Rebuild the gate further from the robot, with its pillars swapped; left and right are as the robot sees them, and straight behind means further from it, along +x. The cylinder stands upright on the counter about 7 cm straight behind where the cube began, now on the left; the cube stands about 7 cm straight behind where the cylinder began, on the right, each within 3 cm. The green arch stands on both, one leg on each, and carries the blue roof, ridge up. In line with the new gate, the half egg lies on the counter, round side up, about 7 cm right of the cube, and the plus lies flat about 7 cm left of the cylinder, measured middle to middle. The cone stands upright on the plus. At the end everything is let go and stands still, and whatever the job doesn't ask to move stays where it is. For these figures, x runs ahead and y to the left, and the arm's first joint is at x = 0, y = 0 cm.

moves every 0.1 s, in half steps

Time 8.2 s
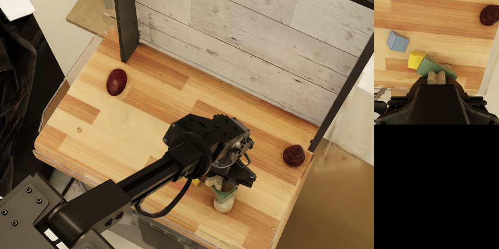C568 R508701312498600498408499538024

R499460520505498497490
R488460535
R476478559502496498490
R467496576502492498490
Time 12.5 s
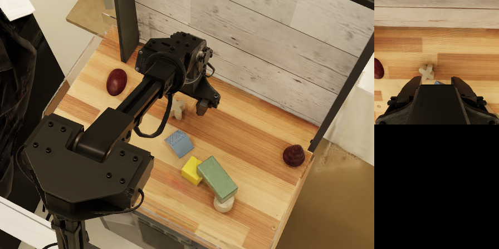C568 R498704343500600503411499546042

R579486464523574482500
R592492461522580475500
R596492457521588471500
R600494460516588466500
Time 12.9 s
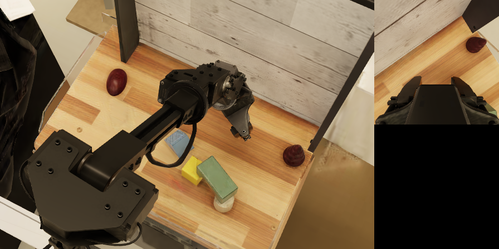C568 R518703335528595511463500593042

R599496464510586465500
R588498468503576468500
R579502466497570471500
R558514469493554481500
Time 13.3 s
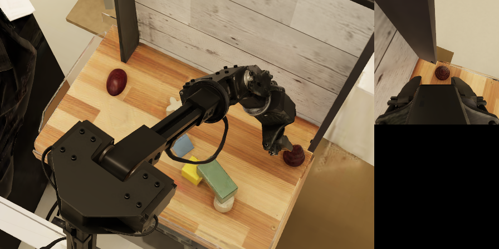C568 R535701330552585493518497598042

R542520477492538487500
R525520486495520493500
R509518493496506499500
R500508498
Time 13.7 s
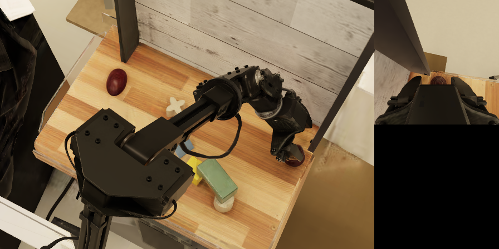C568 R539704328554582484530499595042

R498502500498498498500
hold
hold
hold
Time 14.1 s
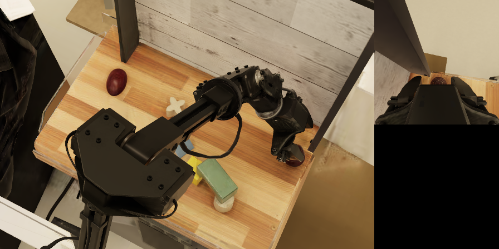C568 R539704328555582483531499595042

hold
hold
hold
R496512499498500502500
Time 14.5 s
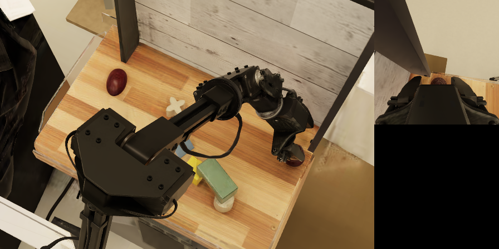C568 R539704328555582483531499595042

R492524499
R492534499
R492540499
R494538499
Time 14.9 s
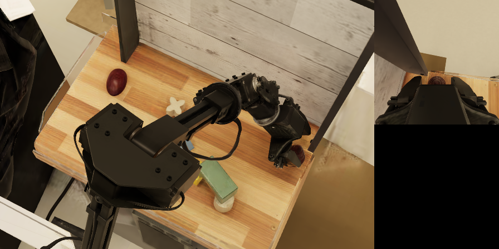C568 R539709327555581482532499595042

R494534499
R494526499
R496516501
R502506502
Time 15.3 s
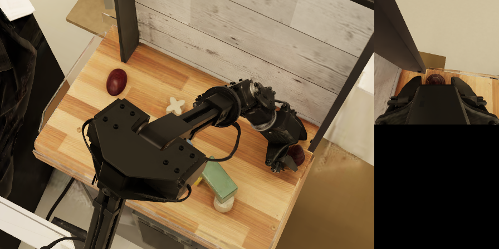C568 R538713327555581482532500595042

R506498501
hold
hold
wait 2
R500502502502500500473
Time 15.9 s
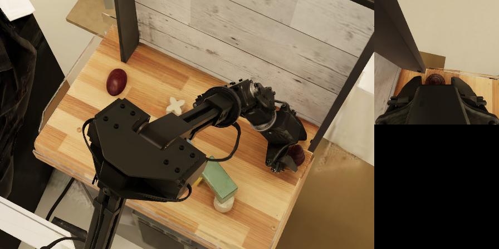C568 R538713327555581482531500595037

R500500502502500500473
R500502500500500500484
R500502500500502500491
R500500500500502500491
R498502500500500500491
R502484500
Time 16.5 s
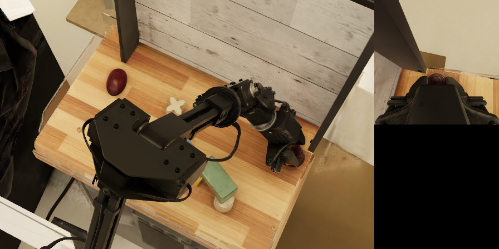C568 R538713327555582482530500595025

R502468500502502498490
R489454506502494498490
R474444510500486500490
R452444518502468500490
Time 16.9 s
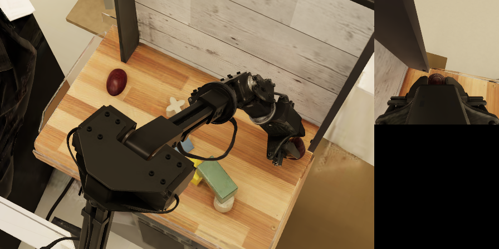C568 R537707328556582485525501597025

R430456529502452500490
R411474538502438500490
R399486544504428501490
R393492545502422500490
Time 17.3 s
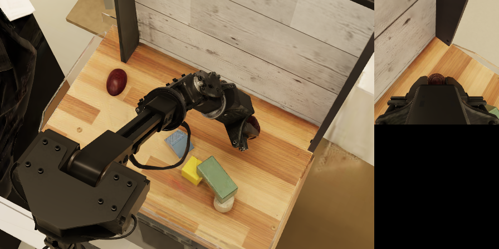C568 R518703335554583512477501597025

R393490545502418498490
R400490542502424498490
R405492537502432498490
R426502528502448500490
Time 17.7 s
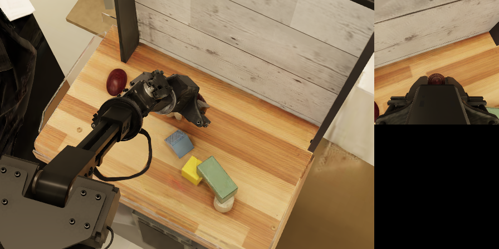C568 R499703343541583538430501572025

R444514519500462502490
R470516509500480502490
R486516502500494500490
R498506500
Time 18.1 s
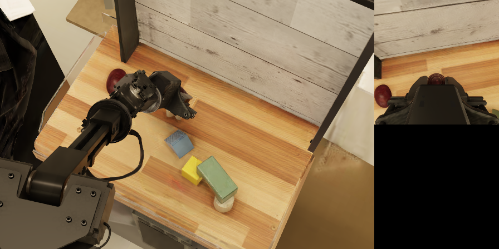C568 R494703345536582545422500562025

R502498502502500500490
R502498502
hold
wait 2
R494506497
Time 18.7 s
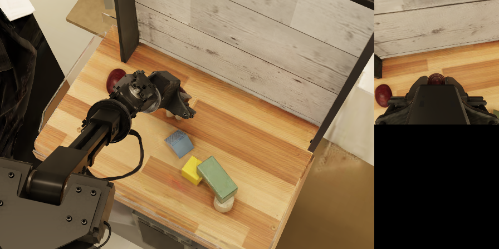C568 R494703345535582546422499562025

R491512494498498502490
R493516495
R494520497
R496518497
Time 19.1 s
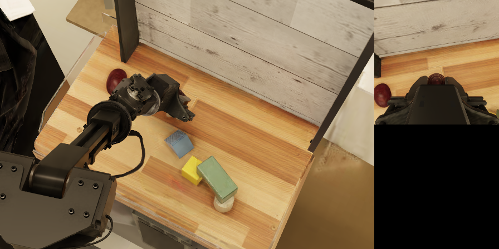C568 R494706345535582545421499562025

R496518497
R496512497
R496508497
R502502500
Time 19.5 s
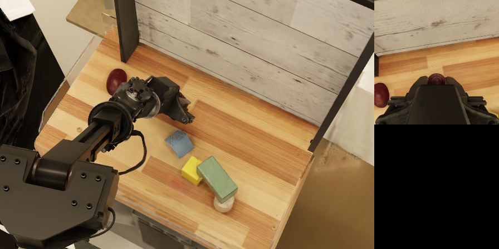C568 R494707345535582545421499562025

R505496505502502498490
R502498502
hold
hold
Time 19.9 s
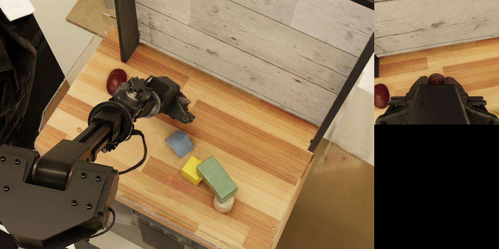C568 R494707345535581546422499562025

hold
R500500498498500500524
R500500498500500500524
R500502500500500500516
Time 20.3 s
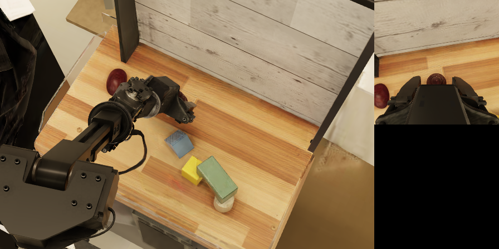C568 R494707345535581546421499562045

hold
hold
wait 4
R501482504
R501466506502500500500
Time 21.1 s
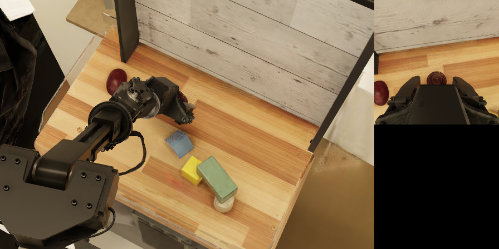C568 R493707344534583544420500561047

R501446506506502501500
R499432504
R484432513501494504500
R466438523494484509500
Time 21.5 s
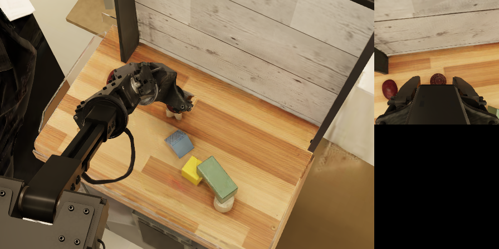C568 R492699345532584543419501559047

R446468532486476512500
R435494536481470515500
R429522539475466514500
R429540539471466513500
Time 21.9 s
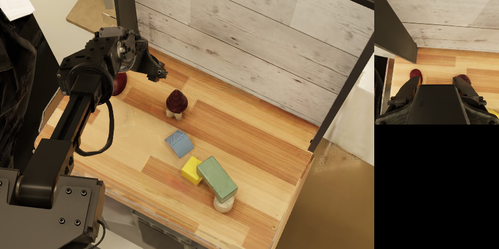C568 R479695353514592536407500538047

R434556532474470510500
R445560527478476509500
R463560514485484506500
R481556507491492503500
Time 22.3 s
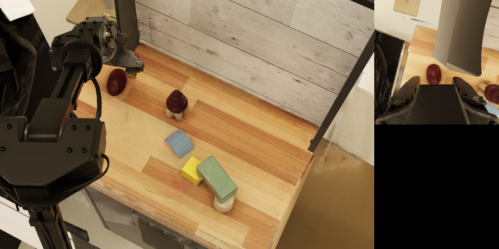C568 R471707357506597523403500523047

R492542499
R495532495
R500512498
R502500500500502502500
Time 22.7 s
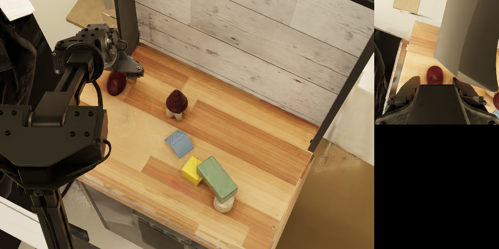C568 R470711358505597523402500522047

hold
hold
hold
hold
hold
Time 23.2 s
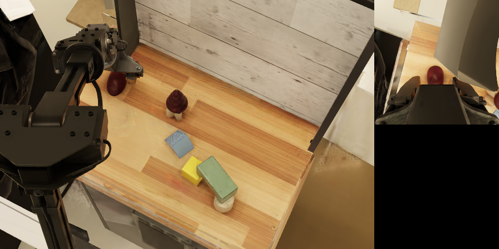C568 R470711358505597523403500522047

hold
R497508495498498500500
R496518489
R497524491498496500500
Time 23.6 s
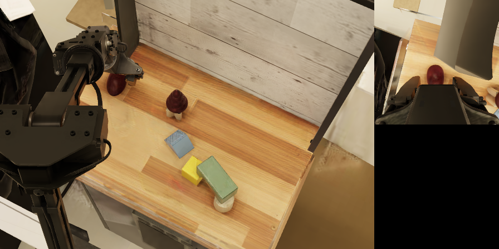C568 R470713357505597523402500522047

R497526493
R498524498
R498522498
R498516498
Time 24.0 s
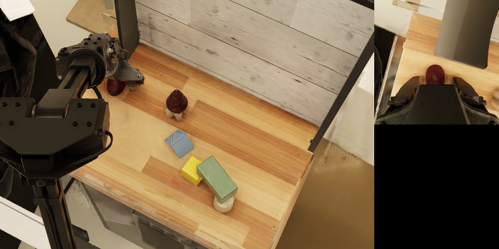C568 R470717357505597523402500521047

R498510498
R500502502
R501496506502502500500
R501498504
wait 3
R500500500500500500472
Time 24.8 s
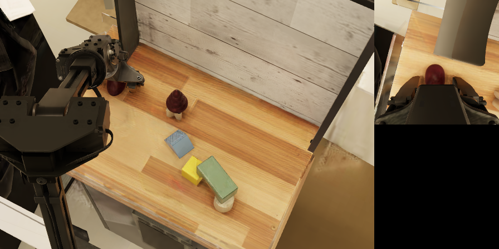C568 R470717357505597522402500521041

R500500500500500500472
R500500500500500500484
R500500502502500500491
R500500500500500500491
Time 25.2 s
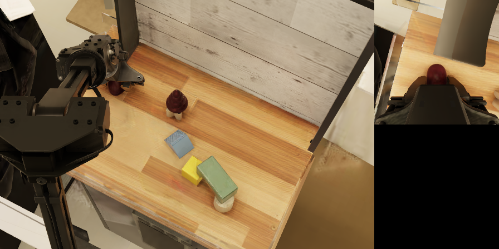C568 R470717357505597523402500521029

R500498500500500500491
R501480504502500500490
R503460507
R518436491502494500490
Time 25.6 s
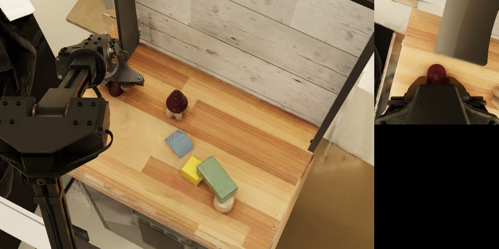C568 R470715356504598521402500519029

R532418477502486500490
R559404465504474501490
R577406452502462500490
R597424441504456501490
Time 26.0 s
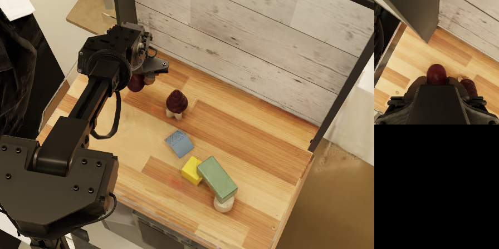C568 R482698349497598521400499491029

R608446435504450501490
R622472427502446500490
R628486428504444501490
R628498426502446500490
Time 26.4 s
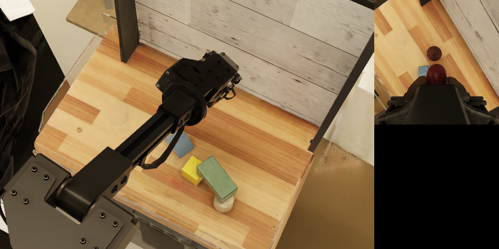C568 R502694337486597519413497451029

R624506423500446500490
R611530427498450502490
R601552432498454502490
R578568444497464504490
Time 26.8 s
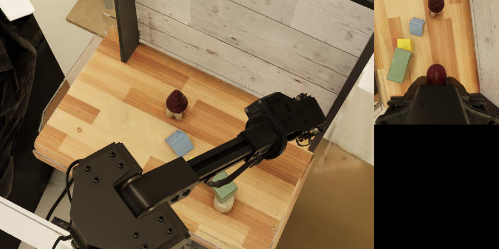C568 R527699323479597515442500418029

R565574452495472503490
R536574467496482501490
R511572480496492501490
R500558488
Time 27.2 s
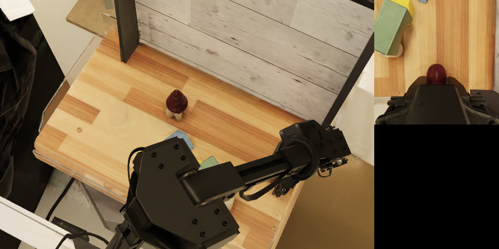C568 R534712318477597511452498412029

R495548491497498504490
R497530493
R501518496
R502504500500500498490
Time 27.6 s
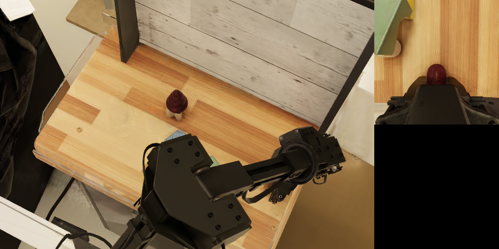C568 R533717318475596510453497412029

R503498505501498496490
R503500505
R504500503
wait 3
R502502500500500498523
R500500500500500500523
R500500500500500500515
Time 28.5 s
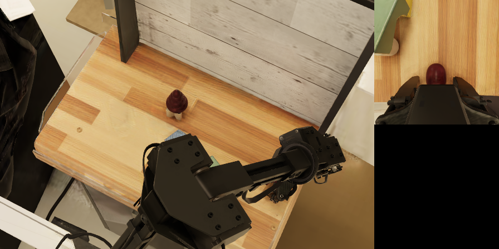C568 R534717318477597510453498412049

hold
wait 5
R500484500
R500466502
R499442504500498498500
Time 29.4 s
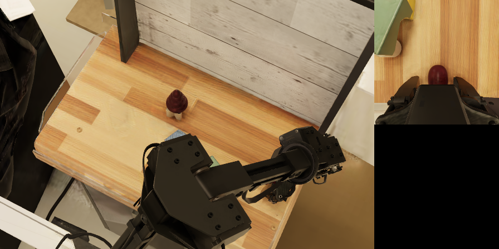C568 R533716317474596509453496412050

R499424504
R482416499498510489500
R455424492494522487500
R433442491490530484500
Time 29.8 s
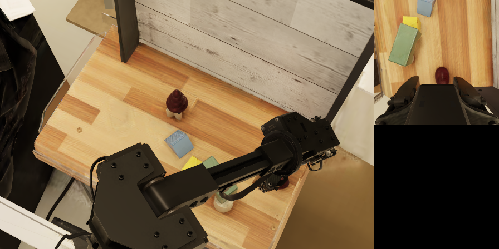C568 R529703317479597509445496417050

R425460490487534482500
R424478491487532480500
R428490492487532482500
R444504493490522486500
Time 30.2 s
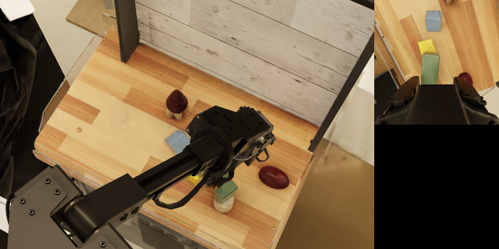C568 R513699314493600500422494437050

R462514496493512491500
R482518497497506495500
R494518499498500500500
R502506498500500498500
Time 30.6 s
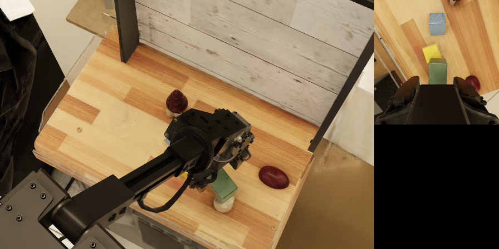C568 R510701314496600499420496441050

R506496499
R504494499
R502498498
hold
R502496498
R500496498
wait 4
R498506498
R495516495498500502500
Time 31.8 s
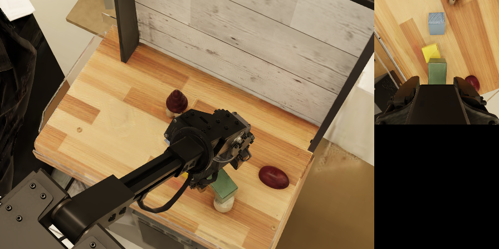C568 R510702314497600499420497440050

R499522494
R505524493
R503524492498502502500
R501522494
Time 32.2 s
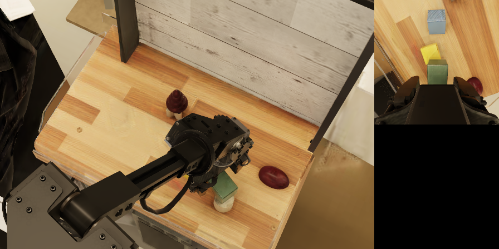C568 R510705314497600499419497441050

R503516496
R501512496
R502504500500500498500
R501498506
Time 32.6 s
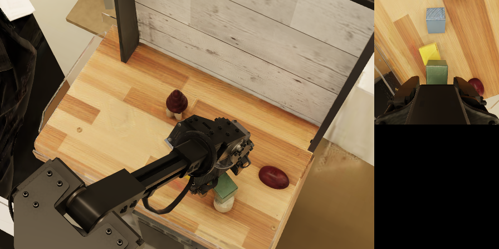C568 R510707313498600499419497441050

hold
hold
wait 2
R500502498500500500468
R500502498500500500468
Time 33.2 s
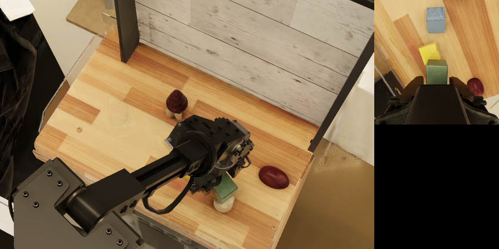C568 R510707313498600499419497441033

R500500500502500500481
R500500502502500500489
R500500502500500500489
R500500502500500500489
R504486503502500498490
R506470503
R488464512
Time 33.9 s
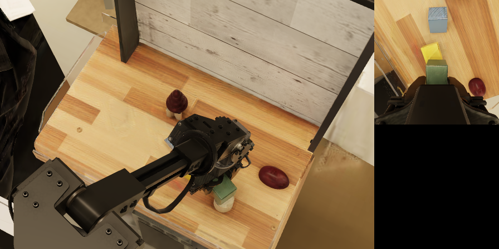C568 R510706313496600497419495441029

R470464523
R444478529502500498490
R424492532502502500490
R413504538500502500490
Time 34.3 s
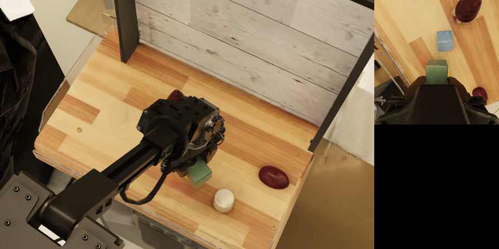C568 R499703319497600497417496445029

R408510541498502500490
R412522542
R418534539502498500490
R440540529500500500490
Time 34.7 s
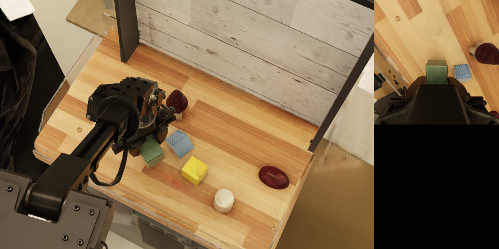C568 R483706327498600499415498447029

R457546517
R477540506
R492532501
R498520500
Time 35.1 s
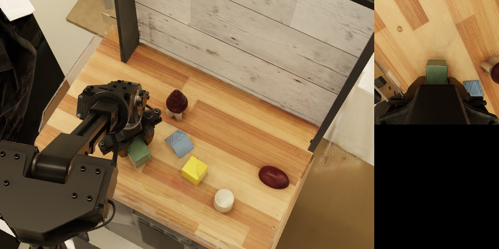C568 R479713329499600498416498446029

R498514498
R500504502502504500490
R503498505
R501498504
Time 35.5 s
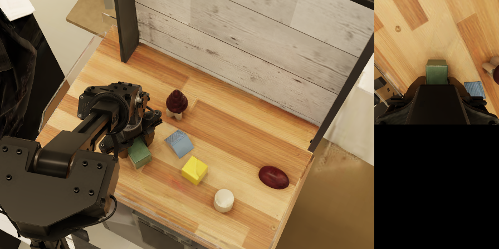C568 R479714329499600498416498446029

hold
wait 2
R500500500502502500519
R500500500502502500519
R500500502502500500513
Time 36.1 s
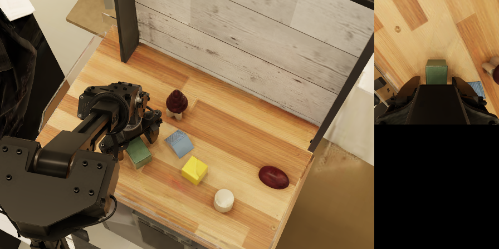C568 R479714329499600498415498447046

hold
hold
hold
hold
hold
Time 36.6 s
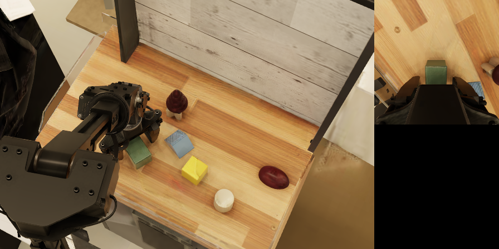C568 R479714329499600498415498447046

hold
R501482504
R505464509504502499500
R510452500502498500500
R519440497502494500500
